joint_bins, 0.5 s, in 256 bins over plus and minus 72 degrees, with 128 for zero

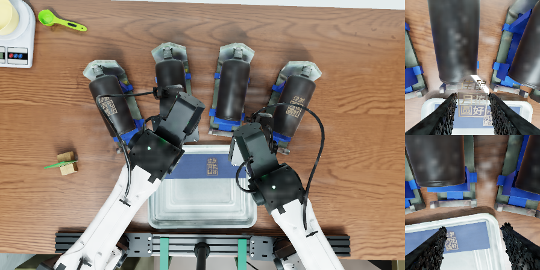R joints 28 88 64 -46 8 31, 317 -115 139, 37 3 -93, -9 -99 -7, 58. L joints -31 102 87 -54 -8 -36, 370 62 166, 37 -5 -93, 11 -99 10, 35. Camera 301 6 851, 4 0 -100, 3 -100 0

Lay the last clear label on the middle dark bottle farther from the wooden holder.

156 143 119 141 127 143 168 137 146 156 122 124 134 91
